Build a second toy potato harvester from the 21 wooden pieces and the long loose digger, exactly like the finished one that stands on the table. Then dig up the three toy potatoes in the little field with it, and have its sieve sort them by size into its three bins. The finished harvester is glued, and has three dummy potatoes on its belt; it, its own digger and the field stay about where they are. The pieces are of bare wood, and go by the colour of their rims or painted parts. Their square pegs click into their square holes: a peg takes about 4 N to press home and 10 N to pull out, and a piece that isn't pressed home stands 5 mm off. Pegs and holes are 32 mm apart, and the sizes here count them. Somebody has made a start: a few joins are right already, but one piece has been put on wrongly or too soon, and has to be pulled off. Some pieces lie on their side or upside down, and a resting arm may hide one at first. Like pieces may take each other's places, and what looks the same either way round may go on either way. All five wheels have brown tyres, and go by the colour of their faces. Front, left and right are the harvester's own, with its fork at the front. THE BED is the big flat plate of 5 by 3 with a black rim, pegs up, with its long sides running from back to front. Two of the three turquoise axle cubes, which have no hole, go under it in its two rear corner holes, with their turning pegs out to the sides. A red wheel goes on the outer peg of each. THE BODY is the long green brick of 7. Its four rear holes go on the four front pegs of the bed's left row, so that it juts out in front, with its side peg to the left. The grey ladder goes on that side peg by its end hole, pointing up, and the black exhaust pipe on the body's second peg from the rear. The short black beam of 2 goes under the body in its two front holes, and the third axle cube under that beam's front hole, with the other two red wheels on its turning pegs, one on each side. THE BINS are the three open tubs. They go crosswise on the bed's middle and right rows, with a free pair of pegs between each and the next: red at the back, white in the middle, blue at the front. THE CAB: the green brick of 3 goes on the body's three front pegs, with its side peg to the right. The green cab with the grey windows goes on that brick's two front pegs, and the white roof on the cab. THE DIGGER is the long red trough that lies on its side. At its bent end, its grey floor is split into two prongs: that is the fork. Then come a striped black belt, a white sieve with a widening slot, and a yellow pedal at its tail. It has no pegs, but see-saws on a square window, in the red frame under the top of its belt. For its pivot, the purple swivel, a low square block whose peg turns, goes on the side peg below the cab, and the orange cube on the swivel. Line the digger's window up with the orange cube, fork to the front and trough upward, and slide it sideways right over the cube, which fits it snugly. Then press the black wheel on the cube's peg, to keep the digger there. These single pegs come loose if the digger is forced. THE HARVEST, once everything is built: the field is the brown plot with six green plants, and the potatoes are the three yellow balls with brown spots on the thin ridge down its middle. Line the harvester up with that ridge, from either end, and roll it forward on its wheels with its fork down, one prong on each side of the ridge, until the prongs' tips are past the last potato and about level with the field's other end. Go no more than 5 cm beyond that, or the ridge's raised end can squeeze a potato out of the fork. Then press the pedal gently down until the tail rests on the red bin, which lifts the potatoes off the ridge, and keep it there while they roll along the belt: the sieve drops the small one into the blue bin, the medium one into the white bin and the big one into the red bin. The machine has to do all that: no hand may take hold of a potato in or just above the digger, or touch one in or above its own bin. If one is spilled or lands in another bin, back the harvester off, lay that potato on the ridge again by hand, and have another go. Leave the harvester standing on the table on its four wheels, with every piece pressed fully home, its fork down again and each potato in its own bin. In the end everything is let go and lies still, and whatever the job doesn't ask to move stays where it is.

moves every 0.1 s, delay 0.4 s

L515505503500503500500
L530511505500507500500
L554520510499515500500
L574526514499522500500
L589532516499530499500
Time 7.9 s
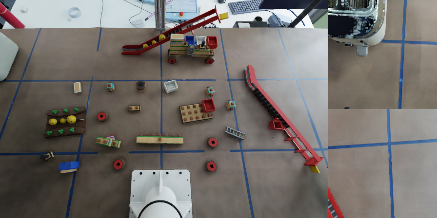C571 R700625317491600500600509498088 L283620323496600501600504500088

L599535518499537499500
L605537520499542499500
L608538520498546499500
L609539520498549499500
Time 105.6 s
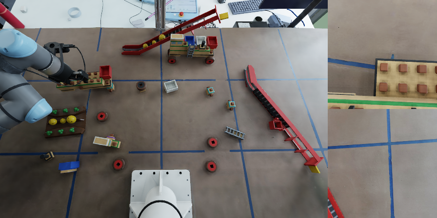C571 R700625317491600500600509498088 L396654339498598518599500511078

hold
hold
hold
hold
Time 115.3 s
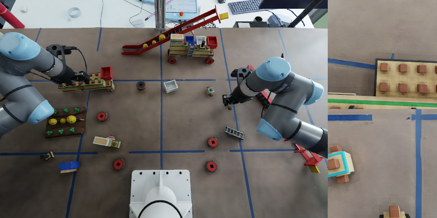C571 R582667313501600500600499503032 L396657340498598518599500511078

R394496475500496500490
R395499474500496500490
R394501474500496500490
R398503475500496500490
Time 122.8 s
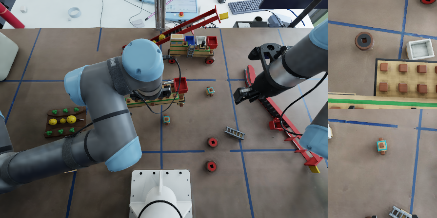C571 R578617298500600500599499512052 L495633306497598518599501511078

R507496500 L556536480
R504497500 L540534486
R503498499 L526528491
R502499499 L516524495
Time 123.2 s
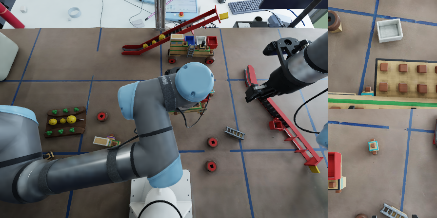C571 R583614298500600500599499512052 L518640298497598518599501511078

R502499499 L509516497
L505510499
L503505500
L502502500
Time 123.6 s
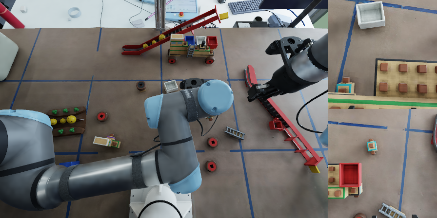C571 R584613298500600500599499512052 L527648295497598518599501511078

hold
hold
hold
hold
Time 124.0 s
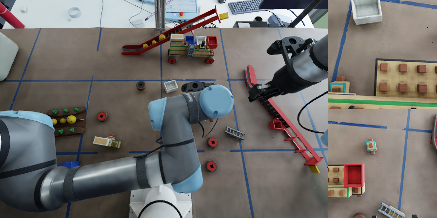C571 R584613298501600500599499512052 L528651295497598518599501511078

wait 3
L499501506500498500490
L499503512500497500490
L499506514501497500490
L498508516501497500490
L499507512
L499505508
L499503505
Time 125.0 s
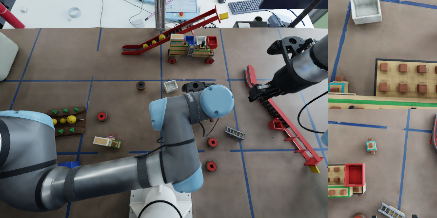C571 R584613298501600500599499512052 L529651296497598518599501513078

L499501504
L499500503
L499500502
L499500502
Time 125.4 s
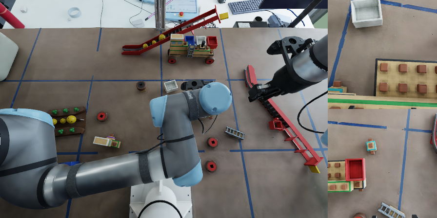C571 R584613298501600500599499512052 L528653298497598518599501514078

hold
hold
hold
hold
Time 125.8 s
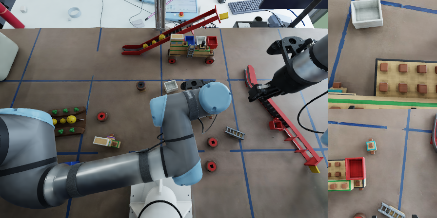C571 R584613298500600500599499512052 L528653299497598518599501514078

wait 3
L500502499
L500502499
L500502499
L500503499
L500503499
L500503499
L500503499
L500503499
L500502499
L500502500
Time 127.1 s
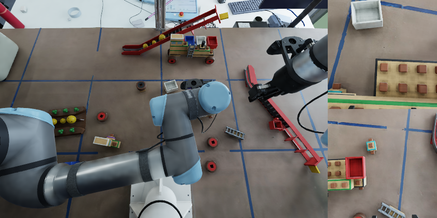C571 R584613298500600500599499512052 L528654299497598519599501515078

L500502500
hold
hold
hold
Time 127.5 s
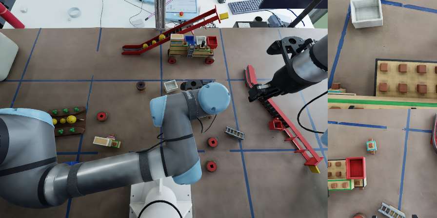C571 R584613298500600500599499512052 L528655299497598518599501515078

hold
hold
L500500500
L500501500
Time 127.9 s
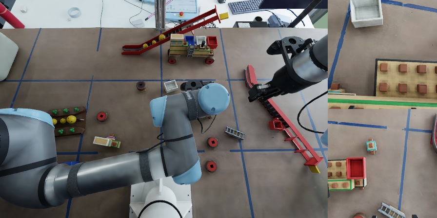C571 R584613298500600500599499512052 L528655299497598519599501515078

L500502500
L500502500
L500503500
L500504500
L499504500
L499504500
L499504499
L500504500
L500503499
L500503500
hold
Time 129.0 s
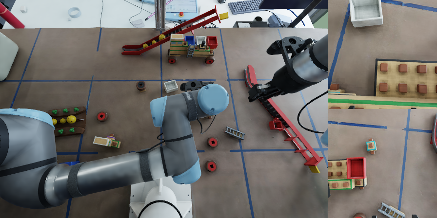C571 R584613298500600500599499512052 L528656299497598519599500515078

hold
hold
L500500500
hold
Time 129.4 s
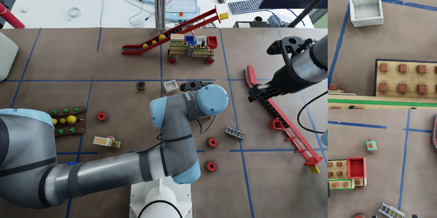C571 R584613298500600500599499512052 L528657299497598519599501515078

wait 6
L500499500
L502487501
L503475502500499500490
L515469508500496500490
L527464515501493499490
L533473519501492499490
L535485521501491499490
L529495518501493499490
L522502514501495499490
L516506510500496499490
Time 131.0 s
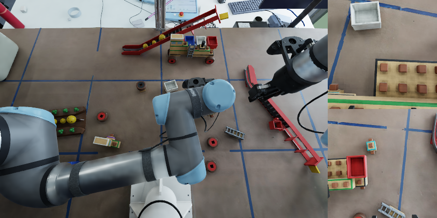C571 R584613298500600500599499512052 L532650301496598519598501518078

L512508508
L508506506
L506504504
L504501503
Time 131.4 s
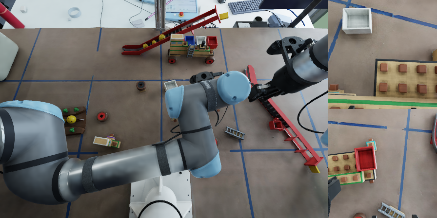C571 R584613298500600500599499512052 L538650304495598519597500523078

L503499503
L502498502
L502498502
L501498502
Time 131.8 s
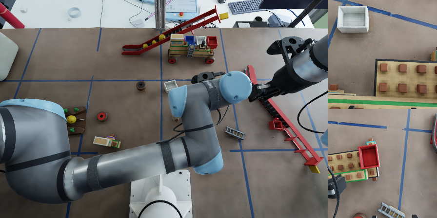C571 R584613298500600500599499512052 L540652305495598519597500525078

L501498502
hold
hold
hold
hold
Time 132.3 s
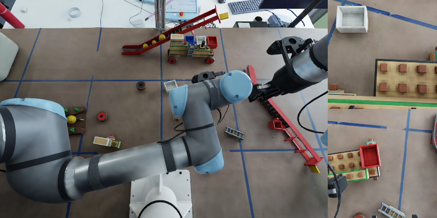C571 R584613298500600500599499512052 L540651306496598519597500525078

hold
L498501504
L496502510501500501490
L495503515
L494504519
L495506518
L496507515
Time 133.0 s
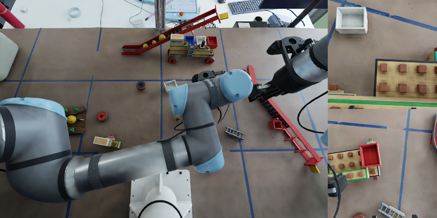C571 R584613298500600500599499512052 L540651306496598519597500525078

L497506510
L499505506
L499503504
L500501502
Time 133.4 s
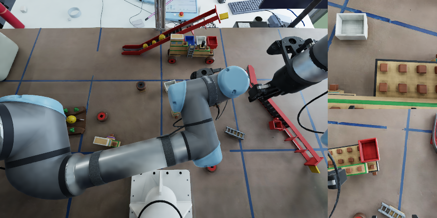C571 R584613298500600500599499512052 L539652310495598520597500525078

hold
hold
hold
hold
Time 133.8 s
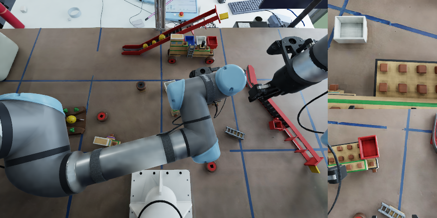C571 R584613298500600500599499512052 L538653312495598520597500525078

L500501500
hold
L500502500
L500502500
L500502500
L500502500
L500502500
L500502500
L500502500
L500502500
L500502500
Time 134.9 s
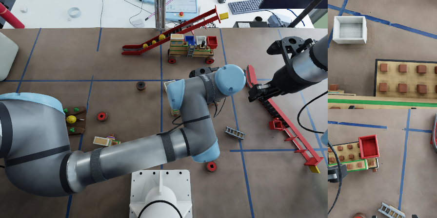C571 R584613298500600500599499512052 L538654312495598520597500525078

L501503500
L501502500
hold
hold
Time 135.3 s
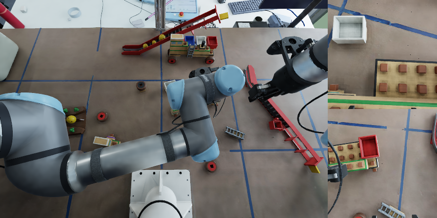C571 R584613298500600500599499512052 L538654312495598520597500525078

hold
hold
L500500499
L500501499
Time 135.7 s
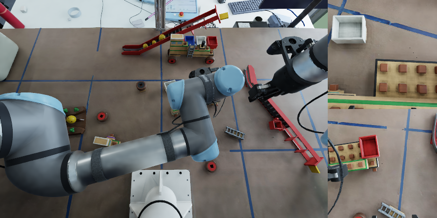C571 R584613298500600500599499512052 L538655313495598520597500525078

L500502499
L500502499
L500503499
L499503500
L499503500
L499502500
L499502500
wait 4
L499501499
L499502499
L499502499
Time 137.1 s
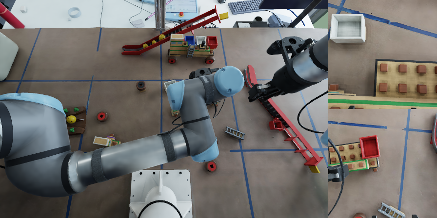C571 R584613298500600500599499512052 L539656312495598520597500525078

L499503499
L499503500
L499504500
L499503500
L499502500
hold
L500500500
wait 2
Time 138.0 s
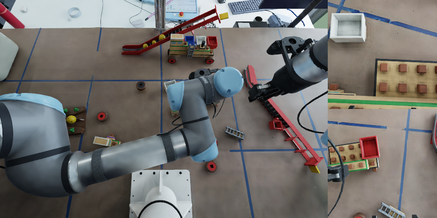C571 R584613298500600500599499512052 L538656312495598520597500525078

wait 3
L500499500500500500514
L500499500500500500507
L500499500500500500507
L500499500500500500507
L500499500500500500507
hold
hold
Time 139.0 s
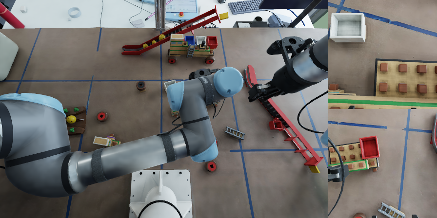C571 R584613298500600500599499512052 L538656312495598520597500525078

hold
hold
hold
hold
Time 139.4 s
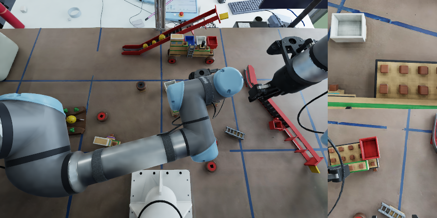C571 R584613298500600500599499512052 L538656312495598520597500525085

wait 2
L500490498
L501479496
L496467494500496499500
L490458493499492498500
L471456495498478495500
L452457498496466493500
L439463500495455491500
L432469501494447490500
R487508504500492500500 L430474502494443491500
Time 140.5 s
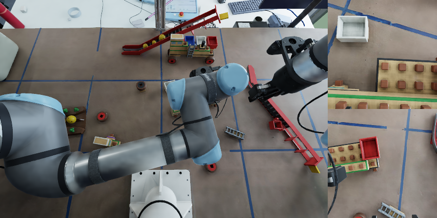C571 R584613298500600500599499512052 L537648310495598519596499529085

R474515507500483500500 L429478503493441491500
R459524511500469500500 L430480504493441493500
R449530514499458500500 L430482504493441493500
R445533515499449500500 L433484504493446495500
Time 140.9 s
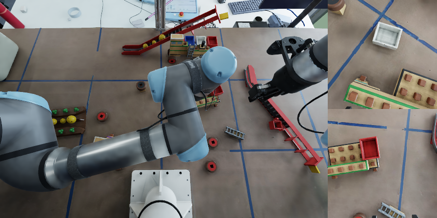C571 R584613298500600500599499512052 L523640310497599513578494562085

R444534515499444500500 L436485504493451496500
R445534514500441500500 L444487504495461497500
R446533514500440500500 L452489504496470498500
R447533513500439501500 L463492503497478499500
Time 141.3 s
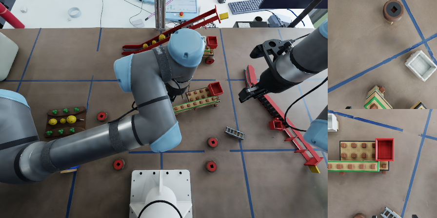C571 R575619301500600500593499538052 L506635311498600506539495592085

R448533513500439500500 L471494503498485499500
R448534513500439500500 L481496502499490500500
R448535513500440500500 L488497502499494500500
R449535513500444500500 L493498501500497500500
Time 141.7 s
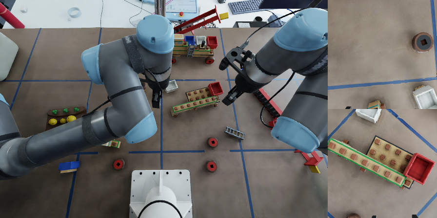C571 R563626304500600500569500573052 L495633311499600502511499599085

R451535512500449500500 L496499501
R457533511500458500500 L498499501
R463531509500466500500 L499499501
R471526507500475500500
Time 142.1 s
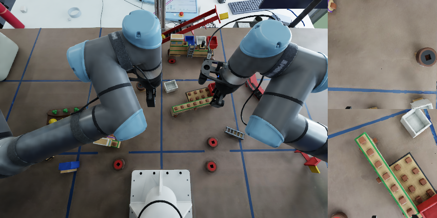C571 R550635308500600500519500598052 L489632312500600500501500600085

R479522505500481500500
R486515503500488500500
R491510501500493500500
R495506500500496500500
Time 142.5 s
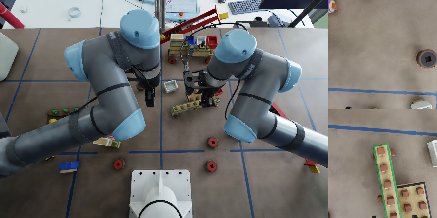C571 R540643310500600500485500599052 L489631312500600500500500600085

R497503500
R498501500
hold
hold
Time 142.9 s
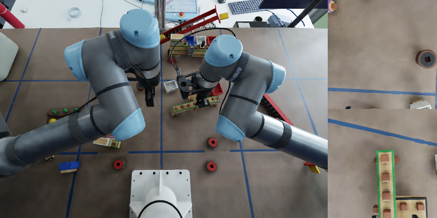C571 R537646311500600500476500597052 L489631312500600500500500600085

hold
hold
hold
hold
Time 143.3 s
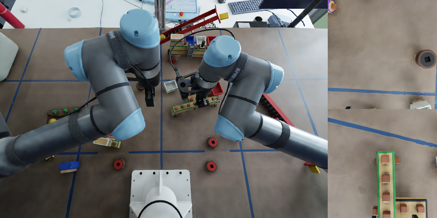C571 R537647311500600500475500597052 L489631312500600500500500600085

hold
R497510496
R494520493
R492529491
R491535490
R494539492
R497540494
R499534496
R500527498
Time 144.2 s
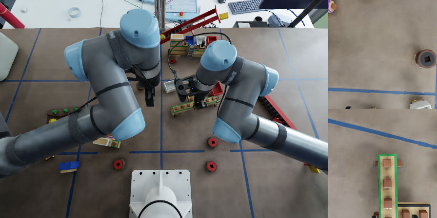C571 R535651310500600500474500597052 L489631312500600500500500600085

R501518499
R501511500
R502506500499501500460
R502503500499501500460
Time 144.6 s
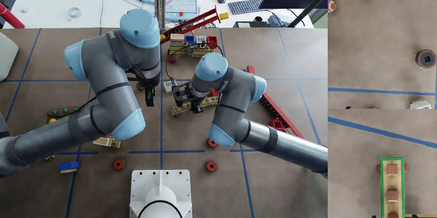C571 R533660308500600500474500597052 L489631312500600500500500600085

R502502500499501500460
hold
R501500501500501500460
R502500501500500500468
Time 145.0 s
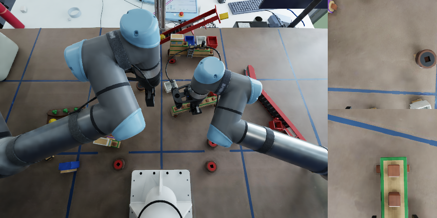C571 R533662308500600500475500597052 L489631312500600500500500600085

R501500501500500500468
R501500500500500500468
hold
hold
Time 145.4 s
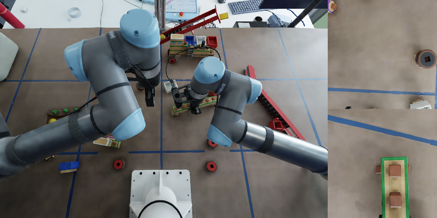C571 R533662308500600499475501597033 L489631312500600500500500600085

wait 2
L493505487500502500488
L486509474500504500488
L475515454500508500488
L466519437500512500490
L459523423500517500500
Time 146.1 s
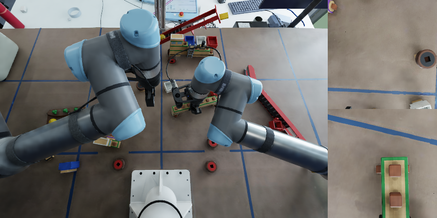C571 R534662308500600499475501597033 L489631312500600500500500600085

L454526414500521500500
L452527410500524499500
L450528407500526499500
L450529407500527499500
